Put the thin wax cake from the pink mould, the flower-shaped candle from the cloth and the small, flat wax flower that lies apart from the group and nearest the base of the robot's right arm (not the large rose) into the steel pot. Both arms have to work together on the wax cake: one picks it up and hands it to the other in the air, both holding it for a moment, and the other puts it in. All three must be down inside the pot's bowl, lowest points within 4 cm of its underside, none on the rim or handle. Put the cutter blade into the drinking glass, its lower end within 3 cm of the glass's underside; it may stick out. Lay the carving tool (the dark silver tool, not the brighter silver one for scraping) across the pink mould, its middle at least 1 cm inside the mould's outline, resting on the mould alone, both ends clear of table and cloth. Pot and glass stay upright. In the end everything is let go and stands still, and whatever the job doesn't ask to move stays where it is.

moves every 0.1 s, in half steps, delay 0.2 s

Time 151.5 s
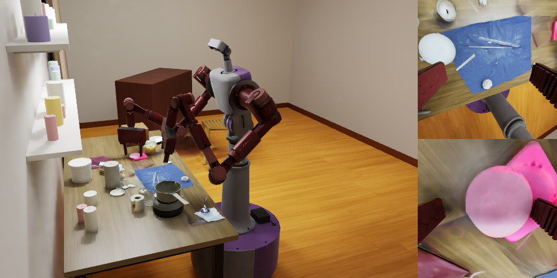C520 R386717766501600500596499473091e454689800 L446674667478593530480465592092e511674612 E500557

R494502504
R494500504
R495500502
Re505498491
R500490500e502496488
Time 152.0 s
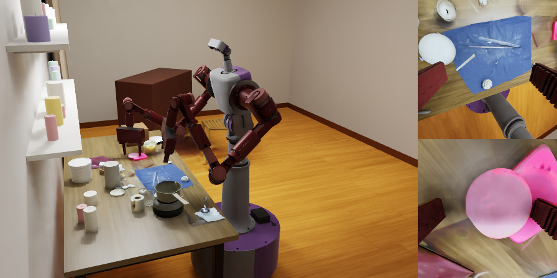C520 R385717767501600500596499474091e453688801 L446674667478593530480465592092e511674612 E500557

R500480500
R500486500
hold
hold
hold
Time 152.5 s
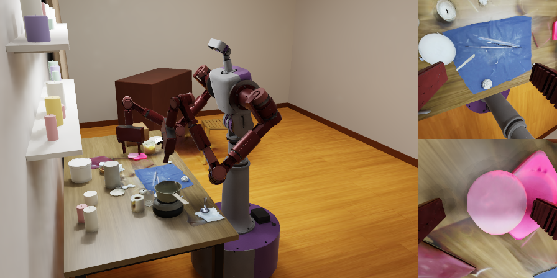C520 R384715768501600500596499473091e452687799 L446674667478593530480465592092e511674612 E500557

Re500500500
R500502500500494500500e503500499
R500502500500486500500e503500497
R501500498500480500500e504500495
R501500498500476500500e505500493
R501500498500470500500e505500493
R501500496500466500500e505500491
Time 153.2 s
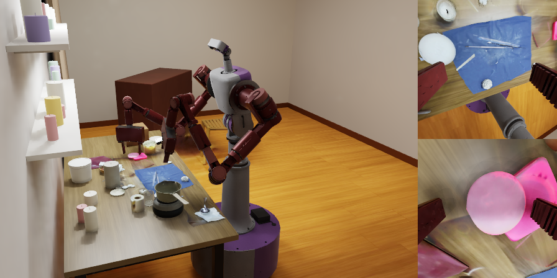C520 R384714768501600500599499488091e453687798 L446674667478593530480465592092e511674612 E500557

R503500497500462500500e505500491
R503500499500458500500e508500490
R501500498500456500500e509498488
R501500496500456500500e507498488
R503500497500454500500e508498490
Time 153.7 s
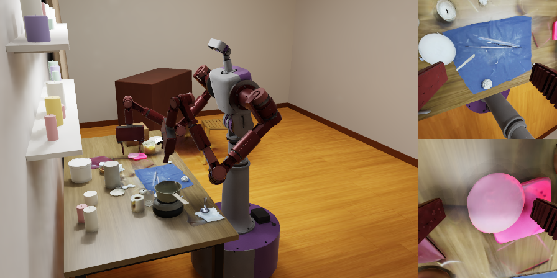C520 R384714767500600500598500522091e454686796 L446674667478593530480465592092e511674612 E500557

R503500499500452500500e509498488
R503500499500452500500e509498488
R503500497500454500500e509498488
R503502497500454500500e508498490
R504502500500456500500e508498490
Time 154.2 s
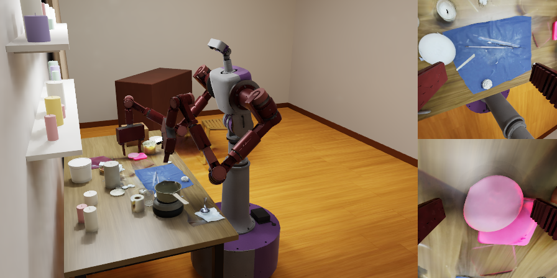C520 R384713767500600500578500563091e456686793 L446674667478593530480465592092e511674612 E500557

R504502500500458500500e506498489
R503502499501460498500e506496489
R503500499501464498500e504496491
R503500499500470500500e505498493
R503502499500474500500e507500494
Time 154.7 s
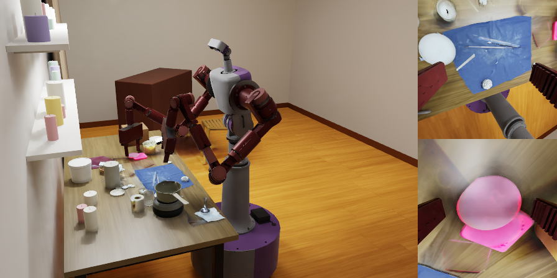C520 R385714767500600500546500589091e458685791 L446674667478593530480465592092e511674612 E500557

R502502501500480500500e504500495
R502502501500486500500e503500497
R502502501500492500500e501500498
Re499500497
hold
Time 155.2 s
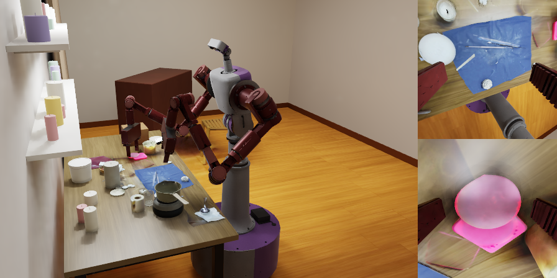C520 R385714767500600500527500596091e459685789 L446674667478593530480465592092e511674612 E500557

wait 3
R501504498
R501508498
R500510500
R500510500
R502510501e493508519
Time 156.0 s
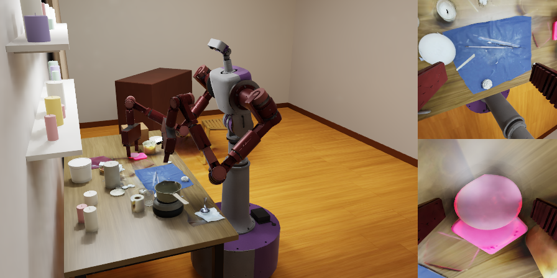C520 R385715767500600500527500596091e459685790 L446674667478593530480465592092e511674612 E500557

R502508501e492510521
R501506503
R502506501
R500508500
R500508500
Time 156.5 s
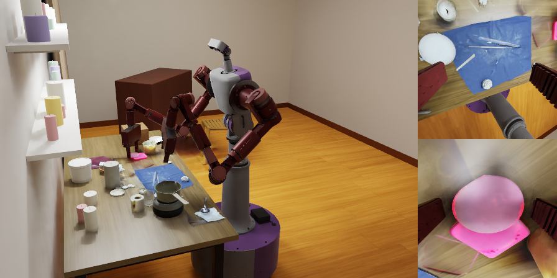C520 R385716767499600500527501596091e459687792 L446674667478593530480465592092e511674612 E500557

R503508499e494506515
R502510501e494506517
R499510502
R500508500
R502504501
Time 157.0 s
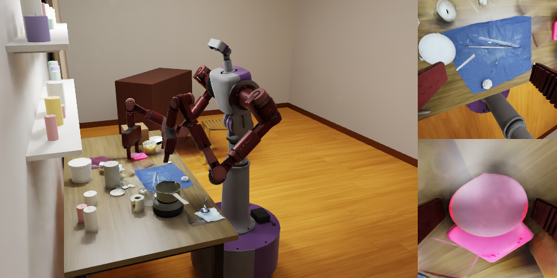C520 R385718767500600500527500596091e459688794 L446674667478593530480465592092e511674612 E500557

hold
hold
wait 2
R500502500501500498495
R500502500501500498495
R500500500500500500492
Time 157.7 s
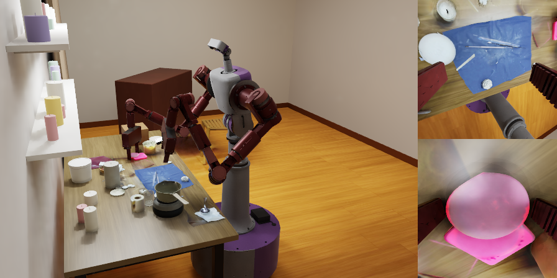C520 R386719767500600500527500596089e459688794 L446674667478593530480465592092e511674612 E500557

R500500500500500500492
R500502500500500500492
R500502500500500500492
R500502500500500500492
R500500500500500500495
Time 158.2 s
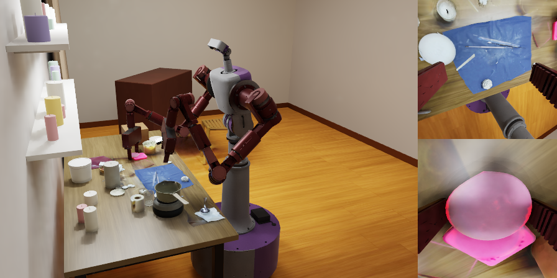C520 R386719767500600500527500596079e459688794 L446674667478593530480465592092e511674612 E500557

R500500500500500500495
R500490500500500500506
R500480500
R502476501
R500474500
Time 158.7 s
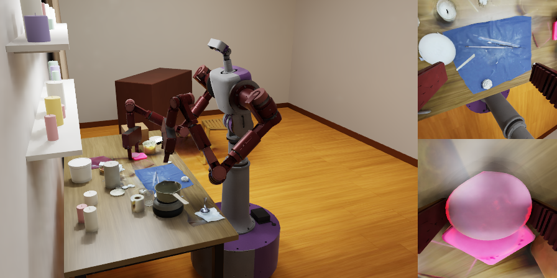C520 R386718767501600500527500596079e459688794 L446674667478593530480465592092e511674612 E500557

R501484498
R500496500
hold
hold
R501500496e499500497
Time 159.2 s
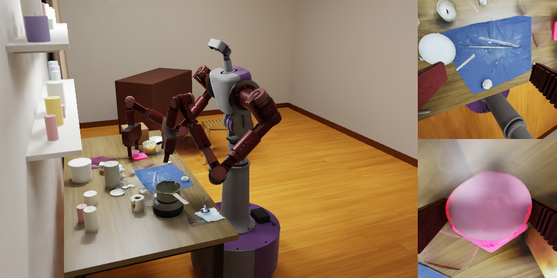C520 R386714767501600500527500596079e457686793 L446674667478593530480465592092e511674612 E500557

R506498485496504499500e501498496
R511494470490510498500e505498493
R517488455486516497500e509498488
R523484445484520496500e510496485
R529480434481522495500e513498483
R534476427478524492500e516496480
R540470423476526489500e517496478
